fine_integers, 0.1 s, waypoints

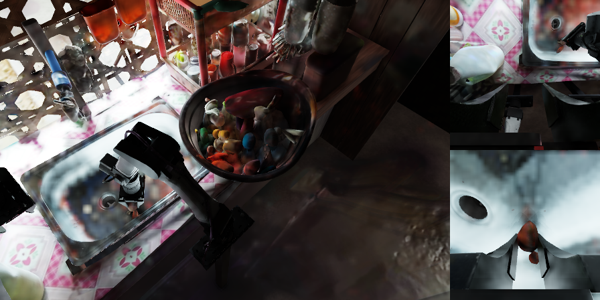R 340 -80 -96, 19 5 -98, -64 -75 -17, 31. L 279 152 312, 45 -1 -89, -1 -100 0, 59. Camera -199 -4 941, 38 -39 -84, -70 -71 2
33976,-8015,-9587,-28239,10501,-2441,3135,27932,15171,31188,30544,-131,7204,5894

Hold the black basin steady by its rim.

37418,-8244,-9384,-28002,10573,-4324,4628,28008,15214,31090,30494,-46,7242,5800
